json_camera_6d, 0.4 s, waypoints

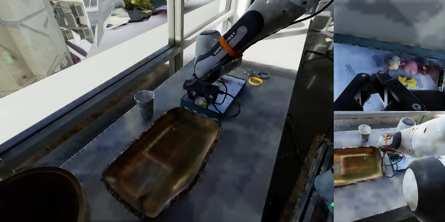R 165 -24 865, 5 75 66, -90 -25 35, 61. Camera 574, -4 -75 -66
{"arm": {"position": [0.165, -0.024, 0.865], "rotation": [-0.427, 0.613, -0.665, -0.903, -0.250, 0.349], "gripper": 0.061}}

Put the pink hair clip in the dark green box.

{"arm": {"position": [0.165, -0.019, 0.869], "rotation": [-0.413, 0.615, -0.672, -0.910, -0.243, 0.337], "gripper": 0.021}}
